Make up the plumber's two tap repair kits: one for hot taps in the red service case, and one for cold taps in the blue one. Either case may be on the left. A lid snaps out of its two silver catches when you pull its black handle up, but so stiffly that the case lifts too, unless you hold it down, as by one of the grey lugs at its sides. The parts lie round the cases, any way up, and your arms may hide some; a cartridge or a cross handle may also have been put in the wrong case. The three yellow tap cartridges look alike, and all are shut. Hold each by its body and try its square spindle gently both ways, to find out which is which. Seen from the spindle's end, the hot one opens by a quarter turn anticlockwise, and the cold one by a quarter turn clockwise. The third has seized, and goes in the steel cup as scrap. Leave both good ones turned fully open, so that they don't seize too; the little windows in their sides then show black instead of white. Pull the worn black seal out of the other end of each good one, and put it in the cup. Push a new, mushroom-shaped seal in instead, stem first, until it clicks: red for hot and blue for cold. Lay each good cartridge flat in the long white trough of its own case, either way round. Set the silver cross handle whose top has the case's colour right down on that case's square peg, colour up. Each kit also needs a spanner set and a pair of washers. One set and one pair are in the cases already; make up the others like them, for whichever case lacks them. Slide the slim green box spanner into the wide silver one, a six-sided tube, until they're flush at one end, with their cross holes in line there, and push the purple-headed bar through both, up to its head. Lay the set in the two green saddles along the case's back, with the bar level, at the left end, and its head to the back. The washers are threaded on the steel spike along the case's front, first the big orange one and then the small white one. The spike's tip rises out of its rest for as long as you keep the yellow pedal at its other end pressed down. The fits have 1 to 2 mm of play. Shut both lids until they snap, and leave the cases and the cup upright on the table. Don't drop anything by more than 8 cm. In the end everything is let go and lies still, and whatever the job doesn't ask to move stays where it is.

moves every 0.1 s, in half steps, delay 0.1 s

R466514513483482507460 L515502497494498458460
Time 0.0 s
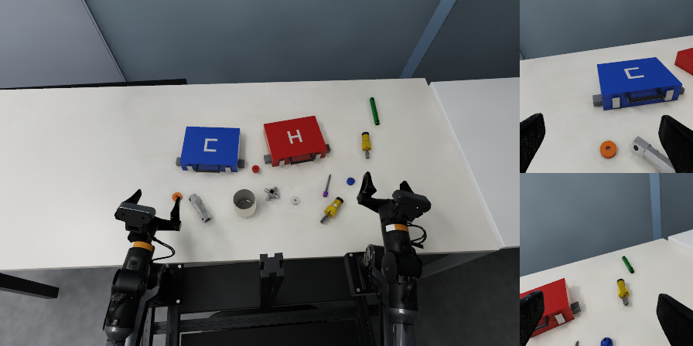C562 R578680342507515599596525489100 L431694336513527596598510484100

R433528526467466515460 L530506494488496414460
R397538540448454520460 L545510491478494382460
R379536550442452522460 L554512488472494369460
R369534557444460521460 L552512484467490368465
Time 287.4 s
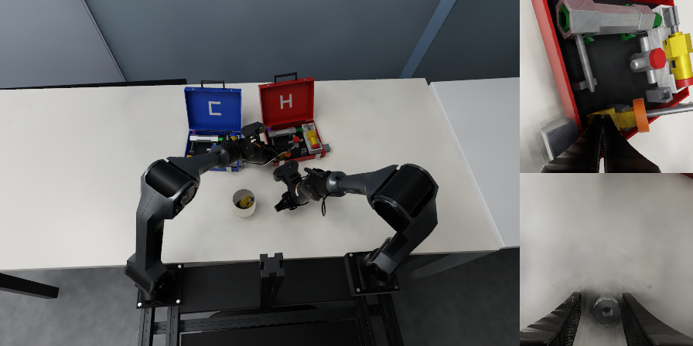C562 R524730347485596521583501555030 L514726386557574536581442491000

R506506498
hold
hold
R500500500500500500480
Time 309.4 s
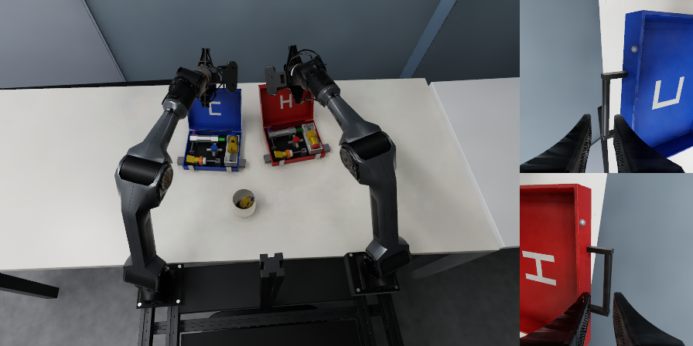C562 R521685435486573567484432571021 L460683429503575566495566425019

R493502507 L495508503
R493506504 L495508503
R493506504 L496510501
R495504503 L496510501
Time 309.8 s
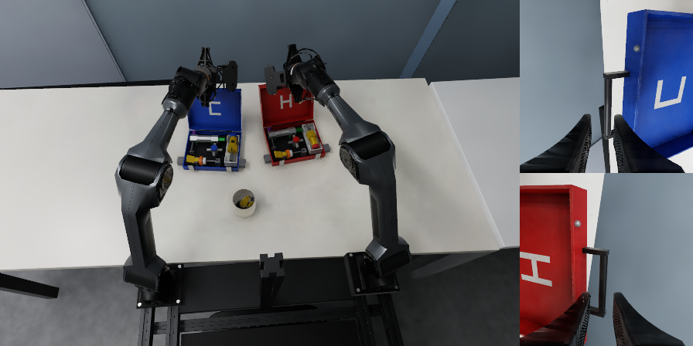C562 R520685436486572568484431571021 L460683429503575566495566425019

L497508499
L499504498
hold
hold
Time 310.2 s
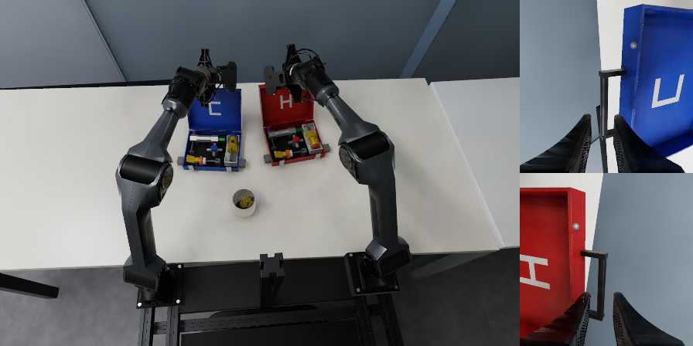C562 R520685436485572568484430570021 L460684429503576565495565424019

hold
R499512510 L503512508
R497522521 L506522516498498501500
R497528528 L507530524
R497526531 L505532528
R499520527 L501528526
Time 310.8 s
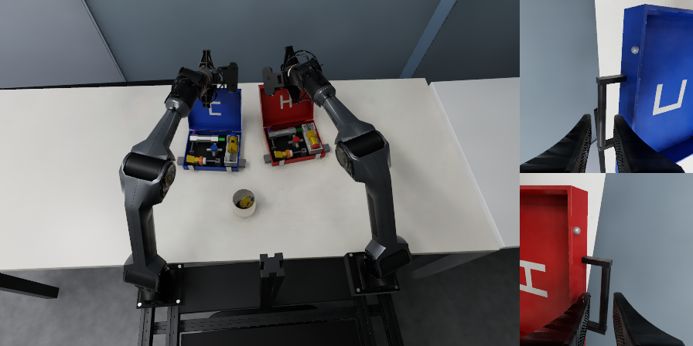C562 R518690440486572568483431570021 L460689432503577564496564423019

R502516525 L501522523
R506512516499502503494 L501512516504498499494
R507508507499502503494 L499506510504500499494
R509502503498502501492 L500502507504500499492
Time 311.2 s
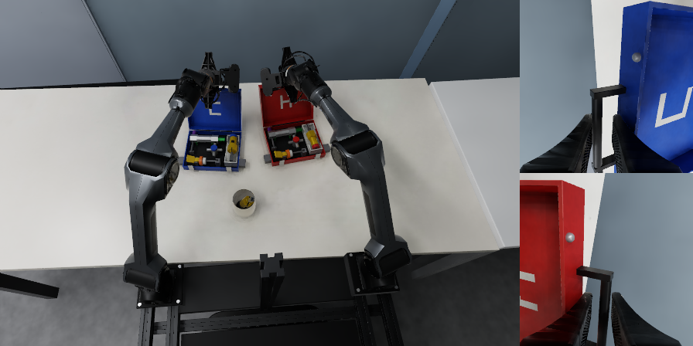C562 R518692442486572568482430569015 L461692434503577564497564423014

R507500503499502503495 L498504504503500501495
R508500502 L498506504
R508502502 L498508501
R508502502 L498508501
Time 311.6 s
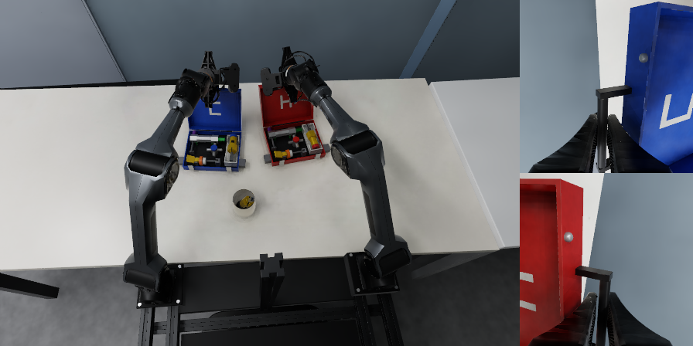C562 R518692443485571569482430569010 L461691434503576565497565424009

R507502500 L498506501
R504502499 L497506499
L499506498
R503492486 L500498486
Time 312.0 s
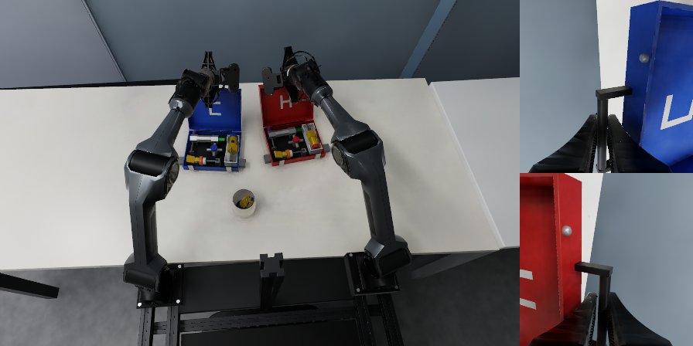C562 R519692443485571568483430569010 L461692435503576565497565424009

R505486472 L500490471
R509478453 L499482448
R511474437 L496478433
R516476410492502498500 L494478405491500501500
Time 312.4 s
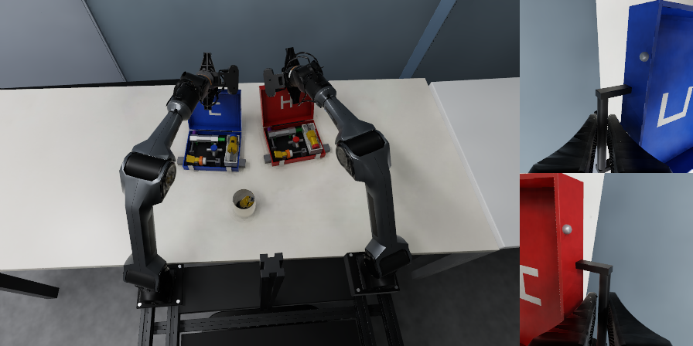C562 R520689437484571569484430569010 L460689429503575566497566425009

R521480387488502496500 L494482384488500501500
R525494372482500495500 L494496369484500501500
R524510368481500493500 L495510364482500502500
R524528368479500495500 L496528365482500502500
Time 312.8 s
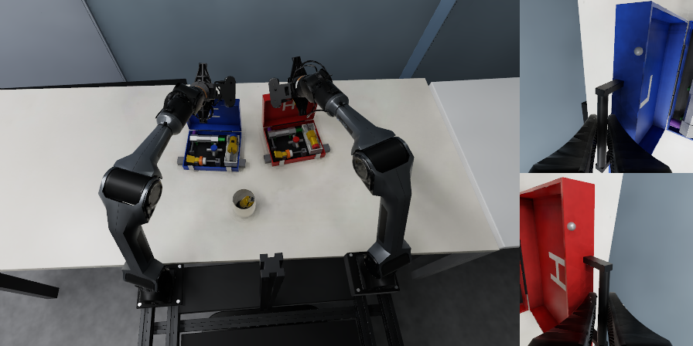C562 R524686418486576563484435574010 L459687410503579561497561421009

R522540372479500495500 L498534369484500501500
R521552380481500493500 L498548376484500501500
R516560388482498495500 L500558385486500500500
R513574402485498496500 L502570400487500499500
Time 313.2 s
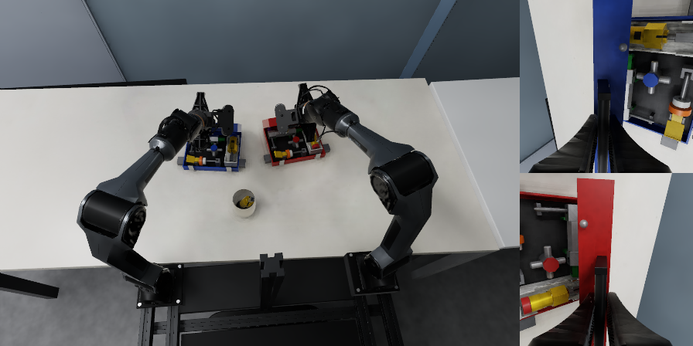C562 R529696397489585552482447583010 L458696387501586552496552414009

R511582413486498497500 L506580412490502499500
R510592428486498497500 L509586431493502497500
R506598441486498497500 L509588446495502496500
R500584461492498498500 L511572466498502497500
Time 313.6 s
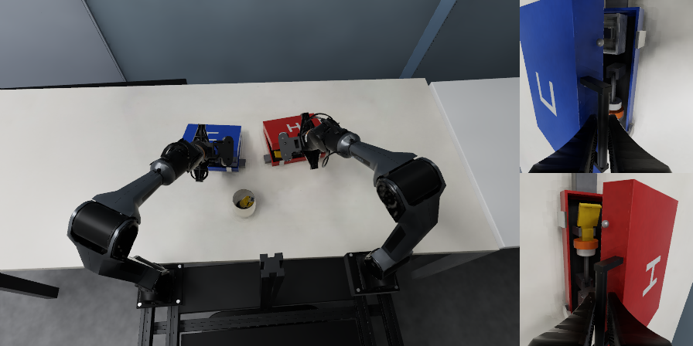C562 R532711383491590543481456588010 L457713372499590544496543410009

R497576473494498499500 L513560479
R496546486 L513534494
R494522494 L514512503
R493506500 L512500504
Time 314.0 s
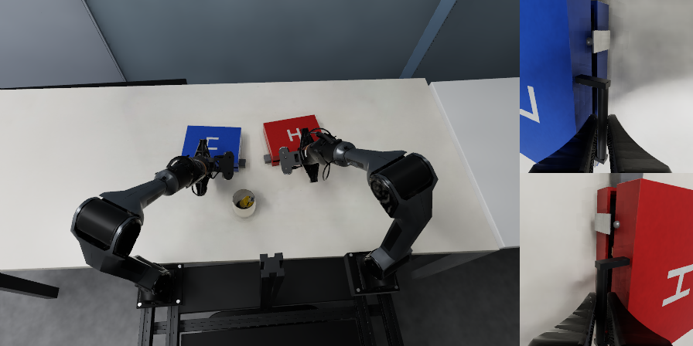C562 R533720379491591541481458589010 L457720370500590544496544410009

R493502500 L509498503
R493502500502498499490 L509498503501502497491
R494502502502498499490 L508498502499502498491
R497500502500500500493 L507498503499502498493
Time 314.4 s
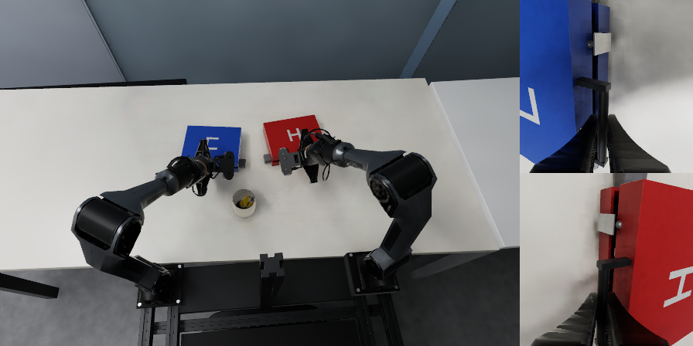C562 R532720379491591541481458589008 L457720370500590544496544410008

R498500501500500500493 L507498503501502497493
R498500501500498500493 L507498503501502497493
L507498503
L507498503
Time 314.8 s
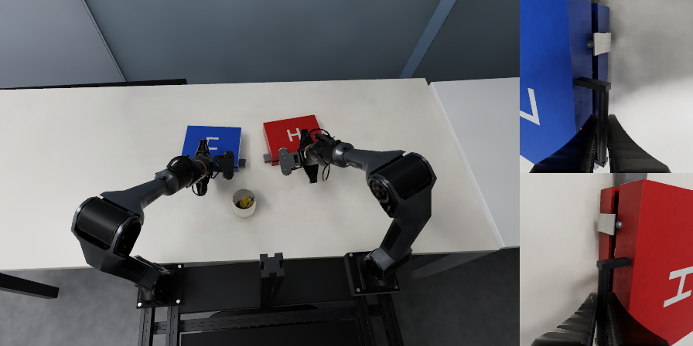C562 R532720379491591541481458589008 L457720370501590543496543410008

R497508499 L506506501
R499514498 L507514500
R499522498 L506520498
R501526494 L505526497
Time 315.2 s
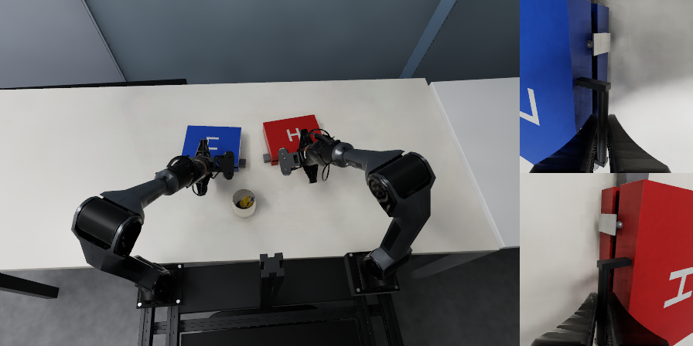C562 R532721380491590542481457588008 L457721370501590544497544410008

R503522493 L504522495
R504518492 L503518493
R505516489 L501514494
R505516489 L498508494
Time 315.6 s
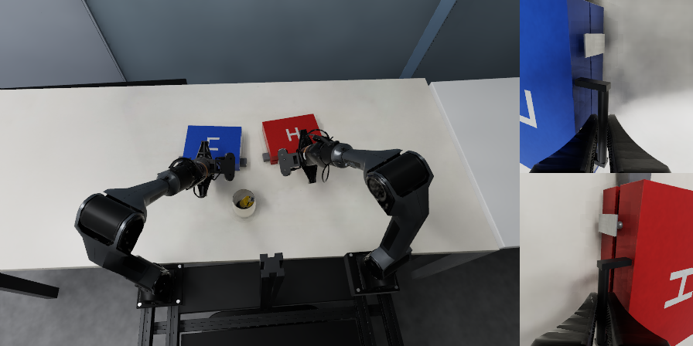C562 R532722380490590543481456588008 L458723370502590544497544410008

R505516489 L498506494
R505516489 L500506493
R505514489 L498506494
R505512489 L498506494
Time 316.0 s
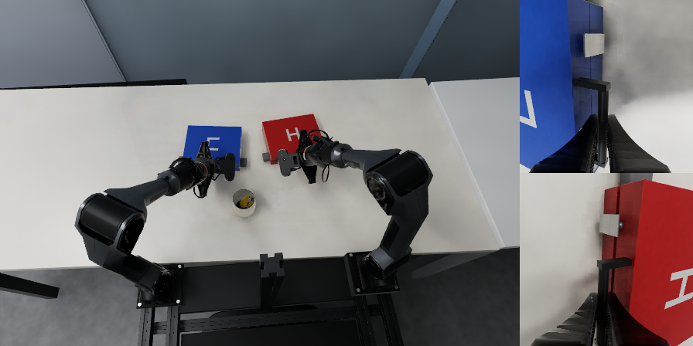C562 R532723380490590543481456588008 L458723370502590544497544410008

R506508491 L498506494
R507504493 L498506494
R506504491 L498506494
R506504491 L499506496
R507504493 L499506496
R506502494 L498506494
R504502495 L498506494
R504502495 L498506494
R504502495 L498506494
R502500496 L499506496
L498506494
L498504494
R503498498 L498502494
R503498498499500498514 L498502494499502503514
R503498498499500498508 L498502494499502503508
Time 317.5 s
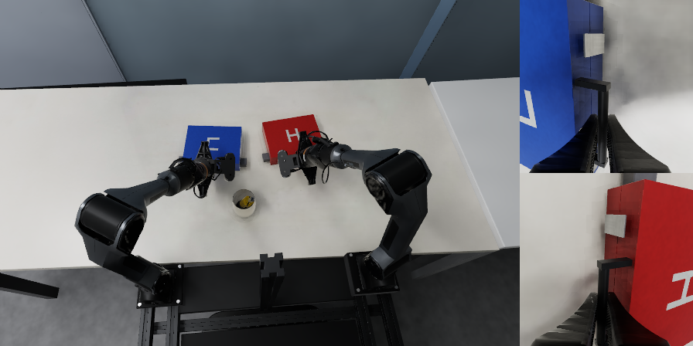C562 R532723379490590542480457588010 L458723370502590544497544410010

L498502494
R500494507 L492500498
R500494507 L488500501
R499494506 L490500499
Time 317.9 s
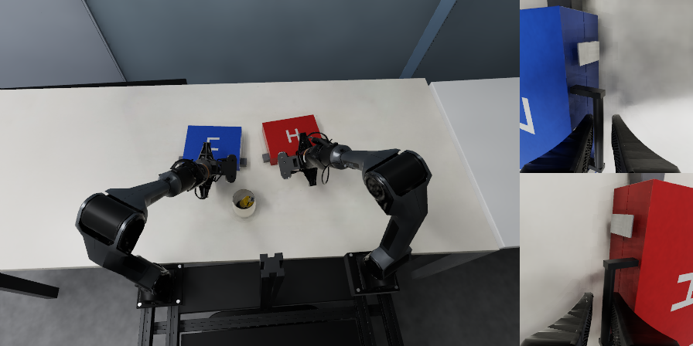C562 R532724378491591541479458588016 L459723369503590544495544410016

R496496505 L490500499
R497496507 L492500498
R497496507 L492500498
R499478498 L493484490
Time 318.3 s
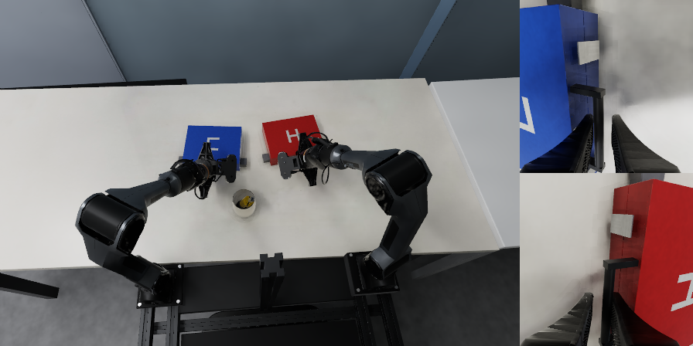C562 R532724378491591541479458588016 L459723369502590544495544410016

R501462490 L494468484
R502452484 L495454479
R499446484 L499450477
R497462492 L504462485
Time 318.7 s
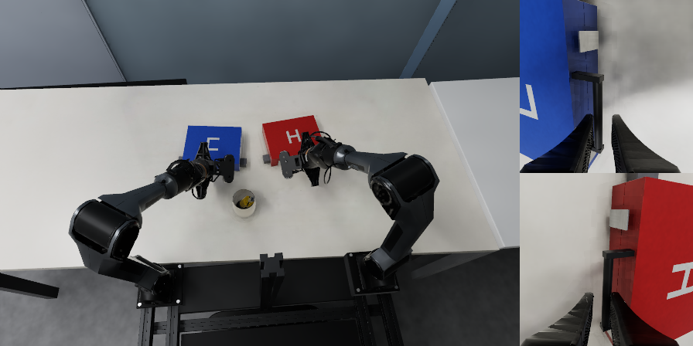C562 R534719375493592539480461590016 L457719366500590543495543410016

R491474501506498506500 L508474494
R488482508508498504500 L508482502
R488484511508498504500 L511484505
R487484513508498504500 L509484506
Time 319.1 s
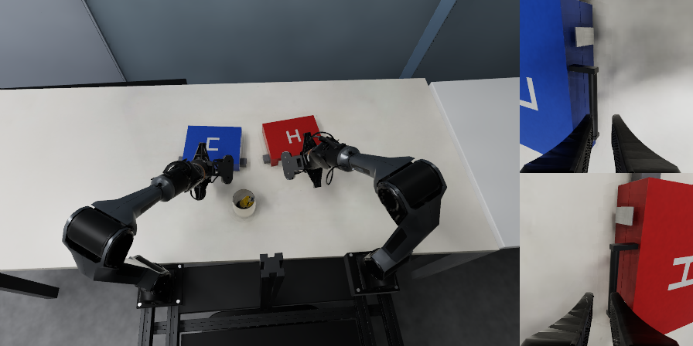C562 R535718374493592538480461590016 L457718365500591542495542410016

R487484513508498504500 L509484506
R489486512508498504500 L508486504
R489486512507498503500 L507492503
R492490510505498504500 L503496501
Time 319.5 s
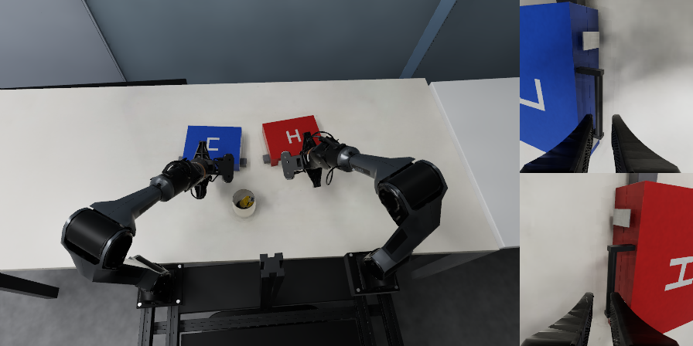C562 R534717374492591540480460589016 L458716366501590544495544410016

R494492509
R496494508
R496496505
R497498502
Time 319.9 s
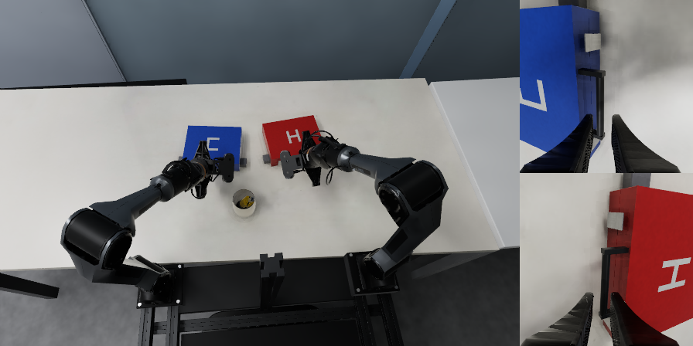C562 R533716375491591541479458588016 L458716366501590544495544410016

hold
hold
hold
R503482491501500502500 L499482491502500499500
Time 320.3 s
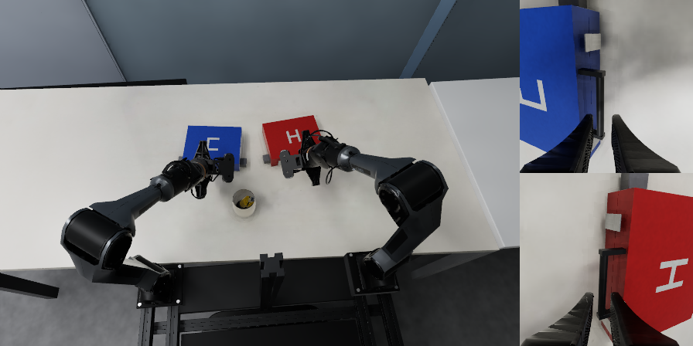C562 R533716375491591541480458588016 L458716366501590544495544410016

R507462481504500502500 L498464482505500497500
R518432462514500507500 L490432461519502489500
R532418440519500511500 L482412445531504482500
R540424434521500513525 L477416441535504481524
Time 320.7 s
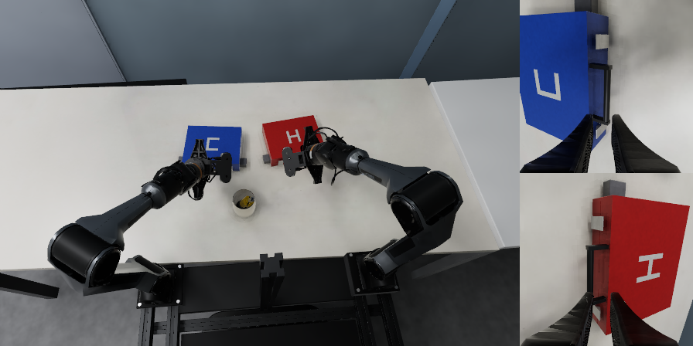C562 R534704372485586549483448584016 L456705361506585553498553415016

R539432443522500512525 L479426447535504481524
R526464463514500507512 L489456469523502487512
R514488481507500503500 L497480488512502492500
R509506492 L503498498
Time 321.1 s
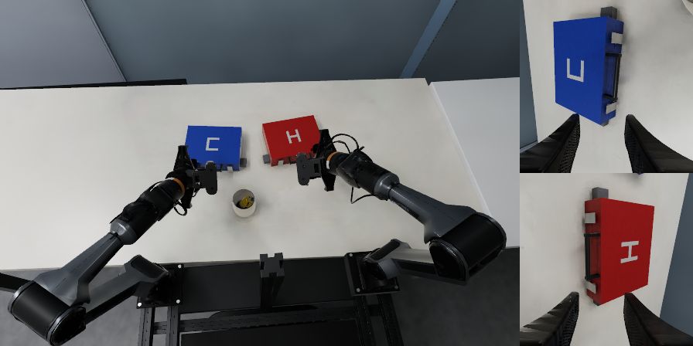C562 R538694365480579558486439578040 L453695354513575564502565424039

R506510494 L504504499
R506510494 L503504501
R506510494 L503504501
R507508496
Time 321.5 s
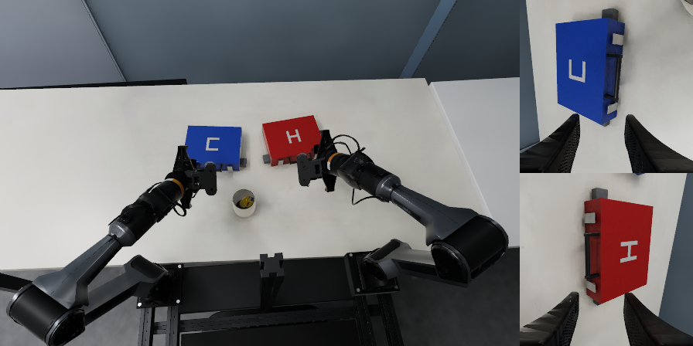C562 R538695365480579558486439578040 L454695354514575565501565424039

R503506498
hold
hold
hold
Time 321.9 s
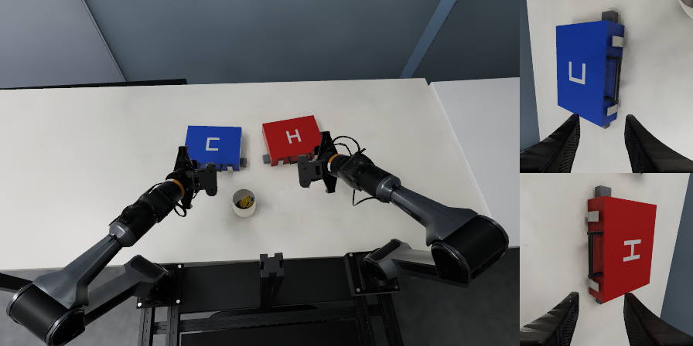C562 R538695364480579558485439578040 L454695354515575565501565424039

hold
hold
hold
hold
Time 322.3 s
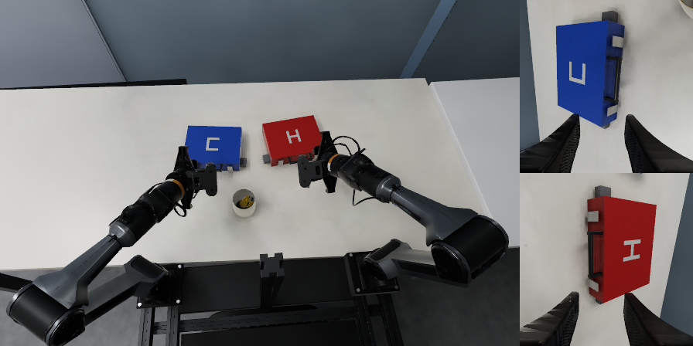C562 R538695364480579558485439578040 L454695354515575565501565424039

hold
hold
hold
hold
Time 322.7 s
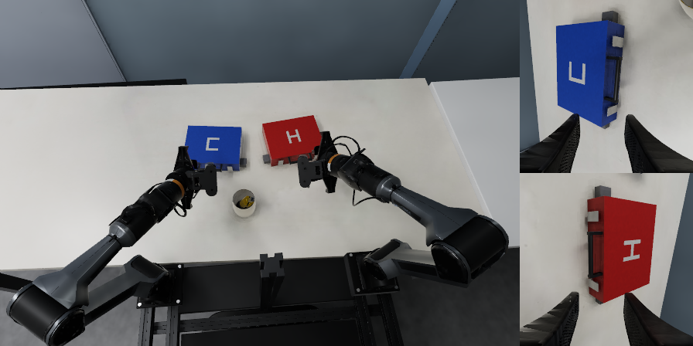C562 R538695364480579558485439578040 L454695354515575565502565424039

hold
hold
hold
hold
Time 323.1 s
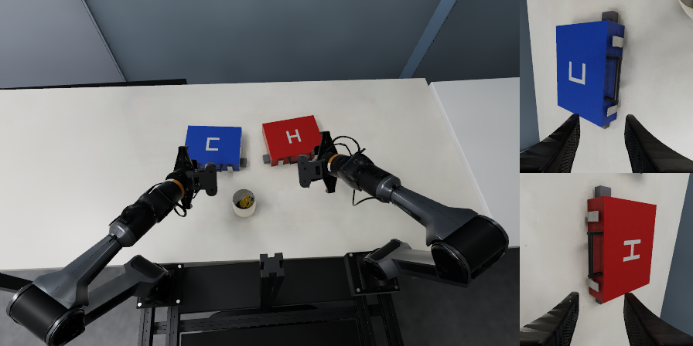C562 R538695364480579558485439578040 L454695354515575565502565424039

done
